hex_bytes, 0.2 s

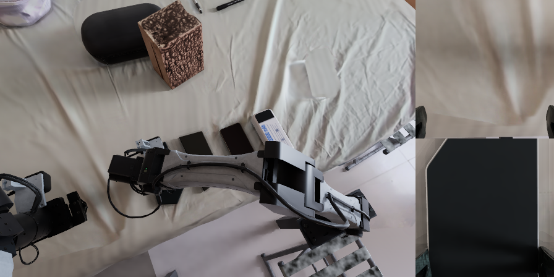R -127 688 151, -10 96 25, 92 0 40, 85. L -337 578 29, -10 97 22, 91 0 41, 98. Camera 708, 0 94 35, 100 0 0

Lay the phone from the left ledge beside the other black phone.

8057F57F08117F4801002800800800800800800002
